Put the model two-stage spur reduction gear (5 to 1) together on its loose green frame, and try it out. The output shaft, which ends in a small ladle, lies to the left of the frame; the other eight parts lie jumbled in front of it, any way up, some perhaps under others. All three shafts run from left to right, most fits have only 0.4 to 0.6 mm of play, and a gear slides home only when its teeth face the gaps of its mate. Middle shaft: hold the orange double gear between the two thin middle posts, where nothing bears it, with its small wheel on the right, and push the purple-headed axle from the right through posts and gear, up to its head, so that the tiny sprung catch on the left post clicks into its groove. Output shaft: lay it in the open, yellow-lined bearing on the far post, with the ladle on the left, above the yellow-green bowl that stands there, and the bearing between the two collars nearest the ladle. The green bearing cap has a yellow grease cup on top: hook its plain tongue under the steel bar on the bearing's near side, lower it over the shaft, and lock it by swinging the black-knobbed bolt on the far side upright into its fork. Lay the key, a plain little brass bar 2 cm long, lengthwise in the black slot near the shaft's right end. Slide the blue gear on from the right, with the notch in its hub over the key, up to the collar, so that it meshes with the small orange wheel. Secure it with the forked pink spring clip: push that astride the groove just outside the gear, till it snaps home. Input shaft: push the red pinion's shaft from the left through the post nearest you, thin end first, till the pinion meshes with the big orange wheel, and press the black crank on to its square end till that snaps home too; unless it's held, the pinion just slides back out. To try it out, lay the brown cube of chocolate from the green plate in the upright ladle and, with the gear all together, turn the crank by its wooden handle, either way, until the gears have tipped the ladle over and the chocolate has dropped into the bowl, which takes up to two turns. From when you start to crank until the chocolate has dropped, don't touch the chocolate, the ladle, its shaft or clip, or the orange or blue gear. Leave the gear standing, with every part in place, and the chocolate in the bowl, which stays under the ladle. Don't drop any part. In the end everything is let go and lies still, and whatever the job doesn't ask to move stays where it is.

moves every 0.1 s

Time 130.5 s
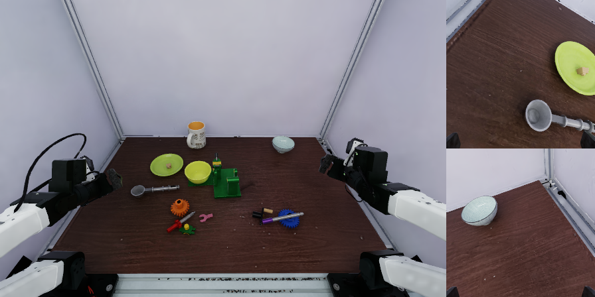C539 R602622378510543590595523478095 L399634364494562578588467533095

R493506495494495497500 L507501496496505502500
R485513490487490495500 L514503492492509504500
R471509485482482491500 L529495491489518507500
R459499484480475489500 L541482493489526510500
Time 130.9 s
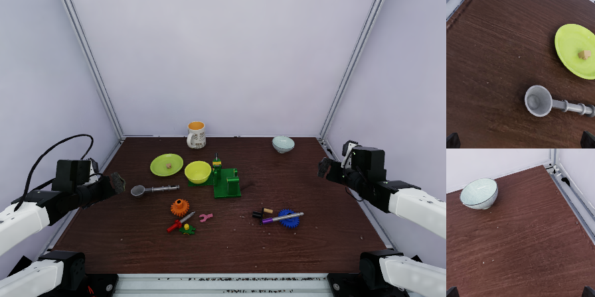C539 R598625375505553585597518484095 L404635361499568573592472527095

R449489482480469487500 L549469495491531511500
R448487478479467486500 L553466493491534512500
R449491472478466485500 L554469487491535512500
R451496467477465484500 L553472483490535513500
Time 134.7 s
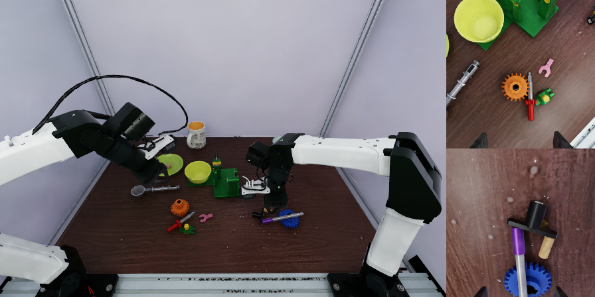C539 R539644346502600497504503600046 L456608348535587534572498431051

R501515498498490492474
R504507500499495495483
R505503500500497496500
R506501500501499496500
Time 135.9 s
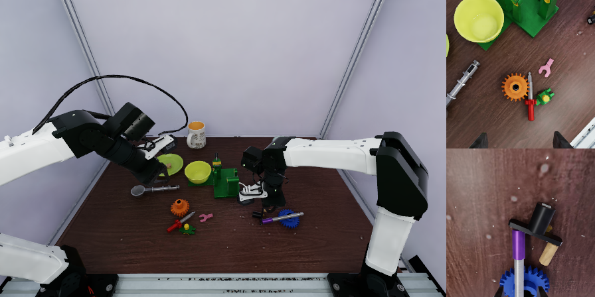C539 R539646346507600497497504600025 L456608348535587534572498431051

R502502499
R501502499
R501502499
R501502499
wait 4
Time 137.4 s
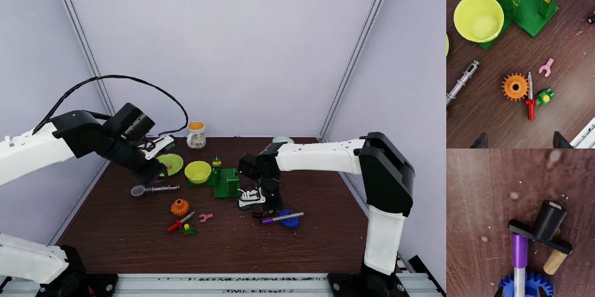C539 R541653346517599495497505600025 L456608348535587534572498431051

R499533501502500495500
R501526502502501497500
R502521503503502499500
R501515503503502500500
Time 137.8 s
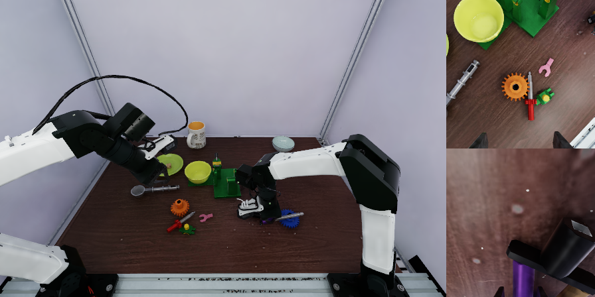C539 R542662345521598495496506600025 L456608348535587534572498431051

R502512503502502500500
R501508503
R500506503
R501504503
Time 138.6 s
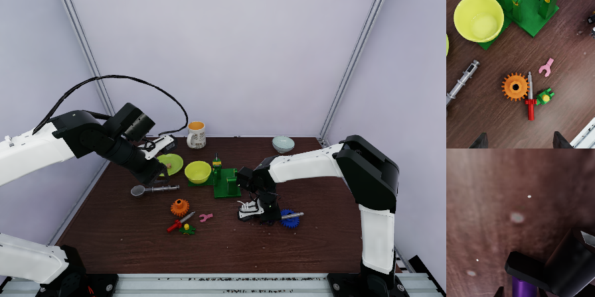C539 R543664345521598495496505600025 L456608348535587534572498431051

R501501502
hold
hold
hold
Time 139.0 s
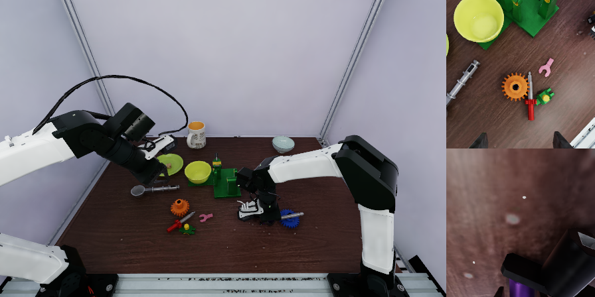C539 R543665345521598496497505600025 L456608348535587534572498431051

hold
R500500500500500500483
R500500500500500500483
R500500500500500500489
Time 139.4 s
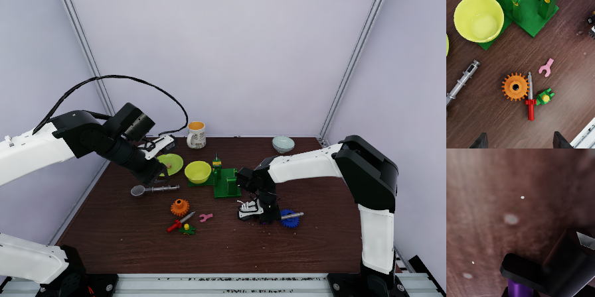C539 R543665345521598496498504600016 L456608348535587534572498431051

R500500500500500500493
R500500500500500500493
R500500500500500500493
R501499499
R501499499499500499490
R503494497498500498490
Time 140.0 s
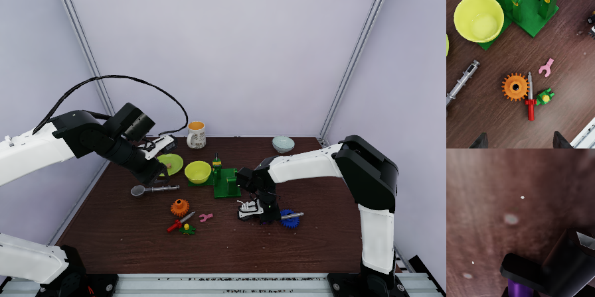C539 R543665345521598496498504600016 L456608348535587534572498431051

R506490495498500497490
R505477494494494498490
R503466494492489500490
R495457510487475511490
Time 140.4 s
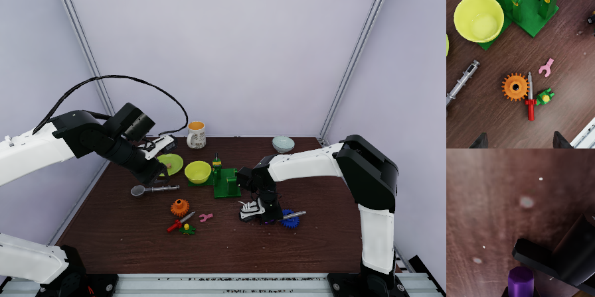C539 R544662344524597493493509599016 L456608348535587534572498431051

R489453524483463521490
R492462546484456530490
R495473559486452535490
R500493556491454533490
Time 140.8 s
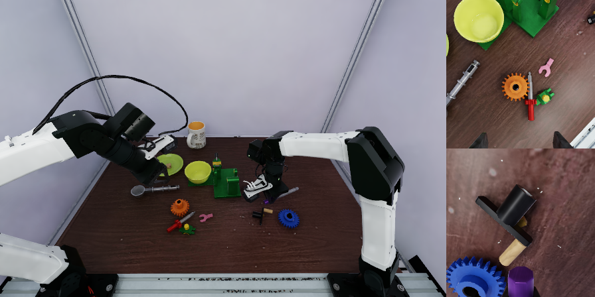C539 R544652361503599487461513591016 L456608348535587534572498431051

R501508548494457530490
R500517534497465525490
R495516529500471523490
R490513523503480519490
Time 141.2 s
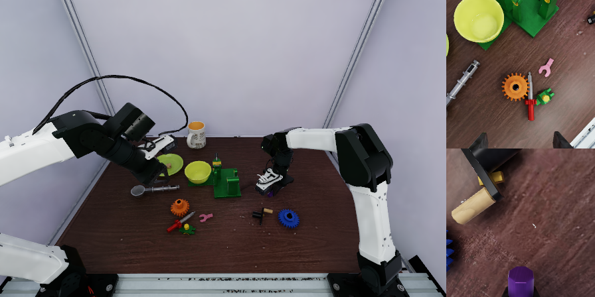C539 R549660372490597480436509576016 L456608348535587534572498431051

R490512519504486515490
R489510511503491511490
R491511505501493508490
R493509500499495506490
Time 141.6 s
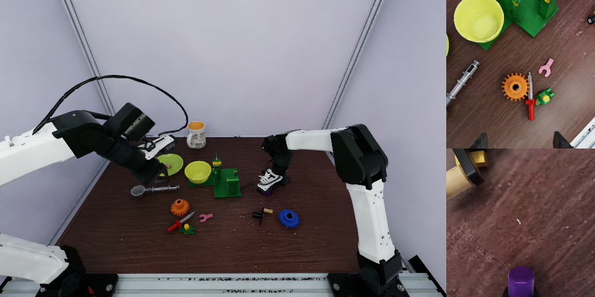C539 R548664376485597482430503571016 L456608348535587534572498431051

R494507497498497505490
R495505497498497505490
R495505497498497505490
R495504497498497505490
R495504497498498505490
R495504497498498505490
R495504497498498504490
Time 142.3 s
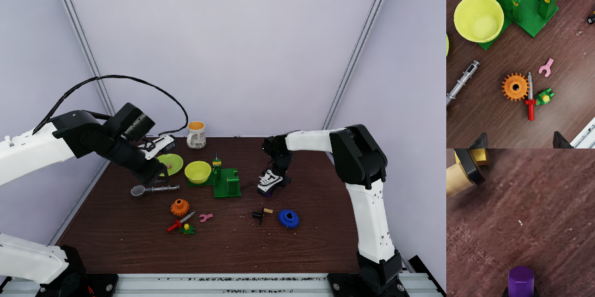C539 R548664375485597482429503570016 L456608348535587534572498431051

R494504498498498504490
R494503498498499504490
R494503498498499503490
R495502498
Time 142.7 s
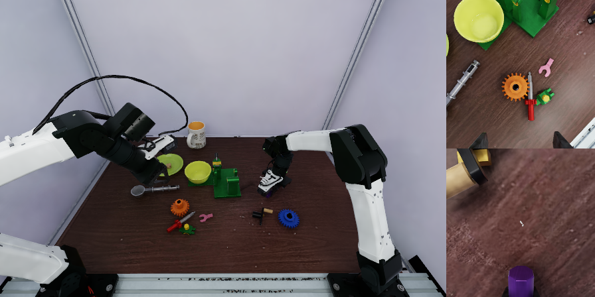C539 R548665375483597480428502570016 L456608348535587534572498431051

R495502498
R496501499
R497500500
R497499500
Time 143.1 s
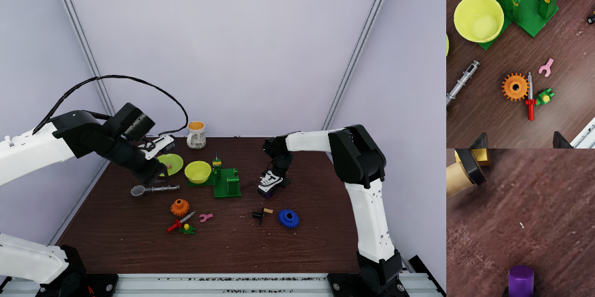C539 R548666375483596480428502570016 L456608348535587534572498431051

R497498500
R497498500
R498498500
R498498500
R498498500
R498498500
hold
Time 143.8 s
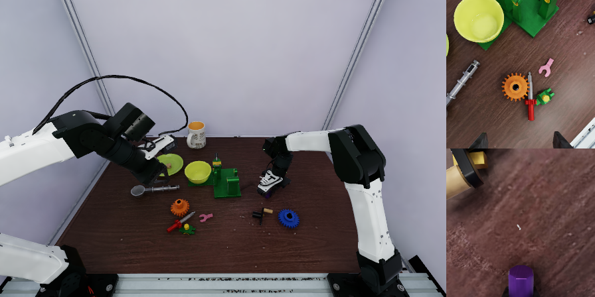C539 R547665375481596479429501570016 L456608348535587534572498431051

hold
hold
hold
R501499500501500499514 L498505502504509509500
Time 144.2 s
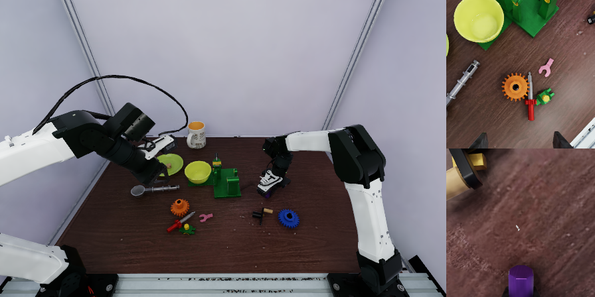C539 R547665375481596479429501570016 L456608348535587534572498431051

R501499500501500499509 L496510504508517517500
R502499500501500499508 L499522505510531530500
R506498501501500497500 L502531506511542539500
R508497501501501496500 L504537505510551546500
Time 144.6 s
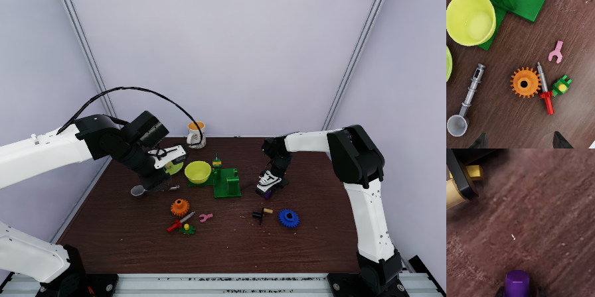C539 R545666375479595478428500569025 L458616349522592532548519414051

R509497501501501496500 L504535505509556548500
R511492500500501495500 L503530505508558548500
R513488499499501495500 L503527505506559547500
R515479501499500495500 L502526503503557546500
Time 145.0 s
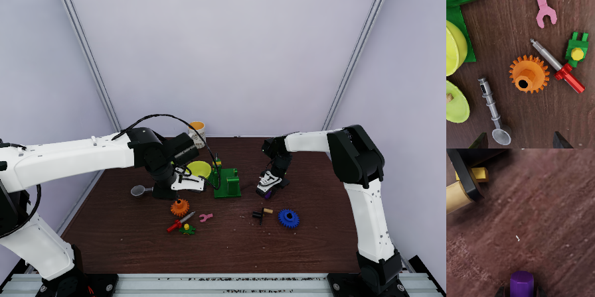C539 R546665374480595477428501569025 L462629349499595532485531406051

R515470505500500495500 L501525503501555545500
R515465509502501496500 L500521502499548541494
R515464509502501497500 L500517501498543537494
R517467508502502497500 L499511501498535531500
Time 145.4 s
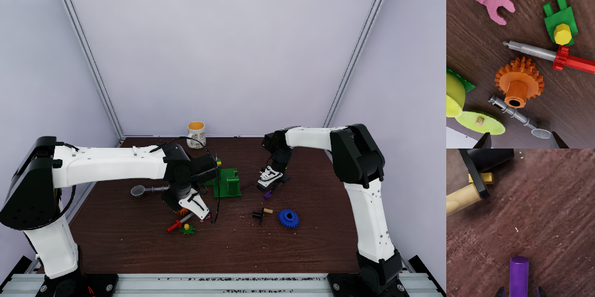C539 R546659375480595476427502568025 L465638349482591536436517425046

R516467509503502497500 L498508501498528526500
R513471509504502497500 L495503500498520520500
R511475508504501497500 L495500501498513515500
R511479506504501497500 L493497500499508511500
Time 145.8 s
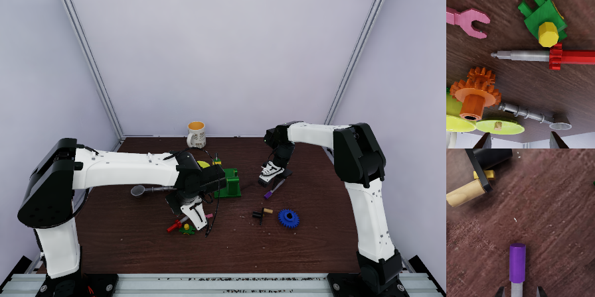C539 R547655377480595476427502569025 L466642349476589539421505439046

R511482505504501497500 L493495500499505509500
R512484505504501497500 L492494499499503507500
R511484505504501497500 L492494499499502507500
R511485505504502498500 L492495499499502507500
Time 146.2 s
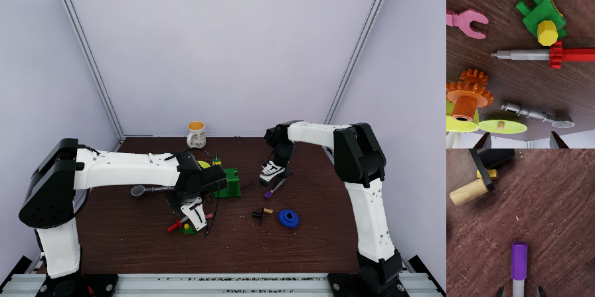C539 R548655377481595476427503568025 L466642349475588540420504441046

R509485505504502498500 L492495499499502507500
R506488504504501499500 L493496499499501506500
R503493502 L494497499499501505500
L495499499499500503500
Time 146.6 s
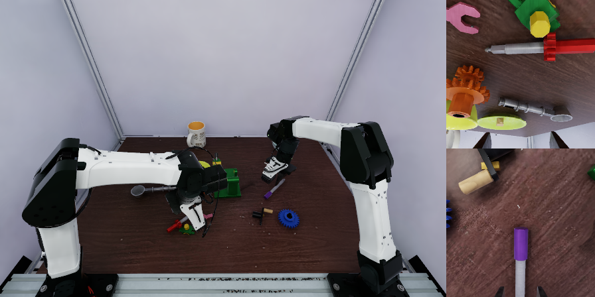C539 R550650378482596480428501569025 L465641349472587540419500442046

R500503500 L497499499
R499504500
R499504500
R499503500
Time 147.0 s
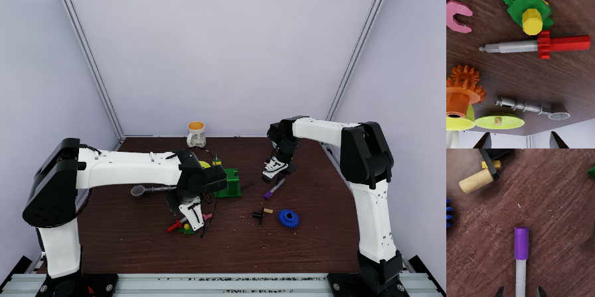C539 R550650378482596480428501569025 L464640349470587539419499442046

R499503500
R499503500
R499503500
R499503500
R499503500
R499503500 L506500507500503499500
R499503500 L512499513500505500500
R499503500 L523499525500507500500
R499502500 L530500535501508500500
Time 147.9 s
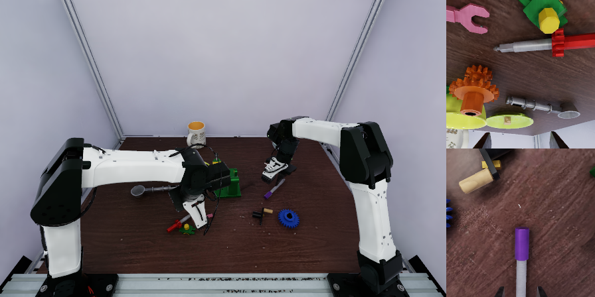C539 R550651378482596480428501569025 L469640352473587541416499446046

L528501538501507500500
L523501537502506500500
L517500527502504500500
L513500520502503499500
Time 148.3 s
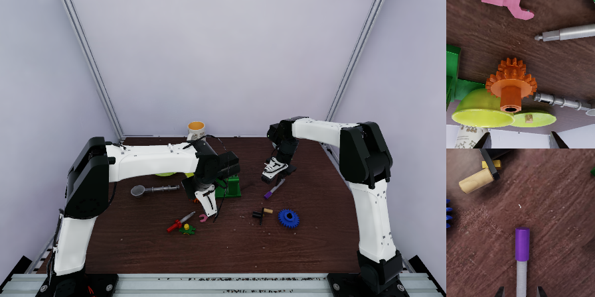C539 R550651378482596480428501569025 L477640361475587543414500450046

L506501512
L502501508
L500501506
L501501506
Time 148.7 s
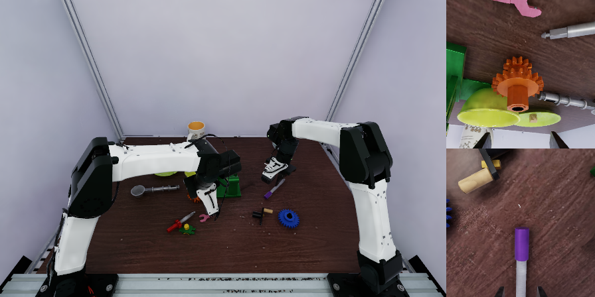C539 R550651378482596480428501569025 L478640362476587543413500451046

L501501506
L501501506
L501501505
L501500504
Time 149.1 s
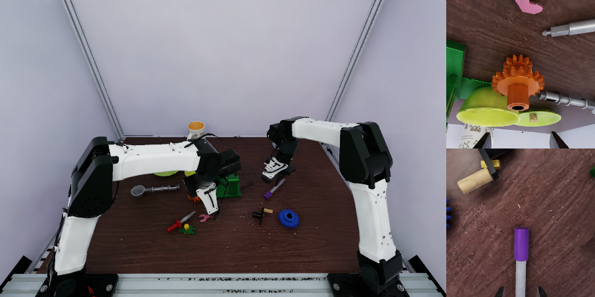C539 R550651378482596480428501569025 L477640363476587543413500451046

L501500502
hold
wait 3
L502505505501500499500
L505509509502501497500
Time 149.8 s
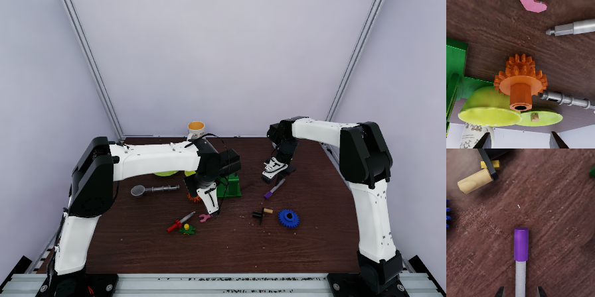C539 R550651378482596480428501569025 L478640364477587544413501451046

L501519514502501497500
L496529516
L489534514499500501500
L488534511
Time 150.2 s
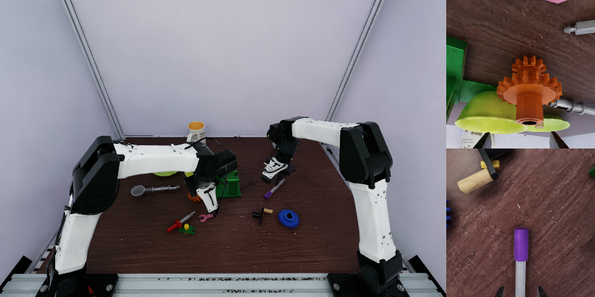C539 R550651378482596480428501569025 L477646369478586545413504450046

L491528508499501502500
L492523503
L495517501499501502500
L494514499
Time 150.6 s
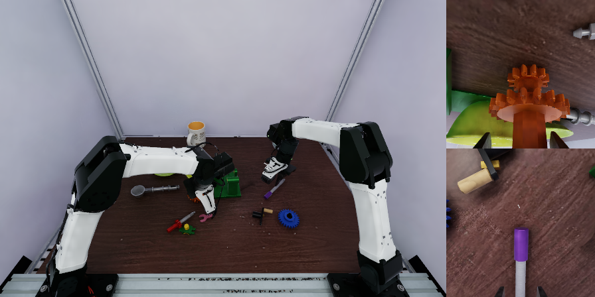C539 R550651378482596480428501569025 L475651372478586545413503451046

L494511498
L494509497
L494508496498500502500
L494508496498500502500
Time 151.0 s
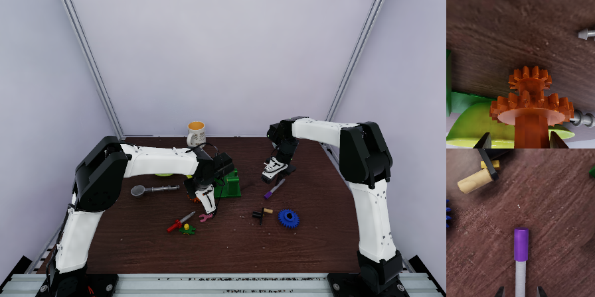C539 R550651378482596480428501569025 L475652372478586546413504451046

L494508496498500502500
L494508495498500502500
L494507496
L496504497
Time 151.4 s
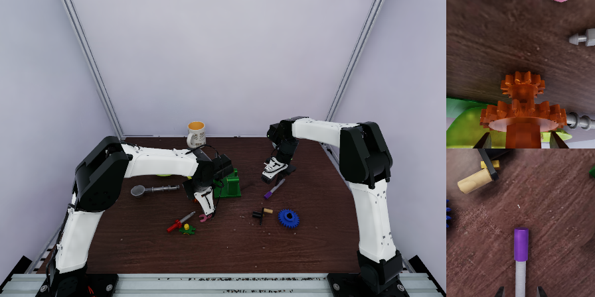C539 R550651378482596480428501569025 L474654371476586544413501451046

L499502499
hold
hold
R506500499498513493500 L500500499499500500467
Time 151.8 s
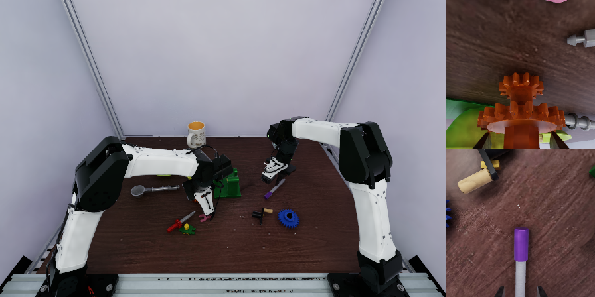C539 R550651378482596480428501570025 L474654371476586544413501451040

R512499498497525486500 L500500499499500500467
R517498496498543478512 L500500498499500500479
R523495494499555471512 L499500498499500501489
R522493492503564468509 L497495496498500502489
